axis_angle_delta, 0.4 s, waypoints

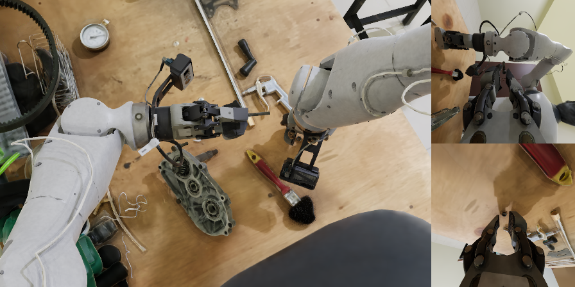R 373 -254 17, -1 -1 -100, 71 70 -1, 19. L 408 -123 224, -35 -94 1, 8 -2 100, 7. Camera 194 28 1017, 23 -11 -97, -44 -90 0

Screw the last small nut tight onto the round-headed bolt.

right position: 0.1 0.0 -0.6; gripper: 0.0
left position: 0.0 0.0 0.0; gripper: 0.0
